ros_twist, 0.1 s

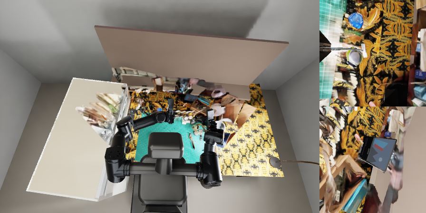R 461 -317 157, 78 24 -58, 28 -96 -2, 107. L 466 -55 123, 46 0 -89, -1 -100 -1, 2. Camera -46 25 1405, 41 0 -91, 3 -100 1

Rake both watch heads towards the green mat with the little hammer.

right_twist: {linear: {x: 0.000, y: 0.000, z: 0.000}, angular: {x: 0.00, y: 0.00, z: 0.00}}
right_gripper: {position: 0.107}
left_twist: {linear: {x: 0.023, y: 0.003, z: 0.064}, angular: {x: 0.00, y: 0.00, z: 0.00}}
left_gripper: {position: 0.000}
